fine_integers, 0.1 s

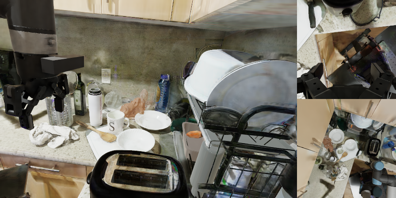R 321 -3 307, -4 1 -100, -68 -73 2, 85. Camera 352 -403 519, 51 77 -39, 85 -51 10
32150,-276,30745,29168,-11514,-658,8497

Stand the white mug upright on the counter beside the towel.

33274,839,30232,29140,-11640,-629,8497
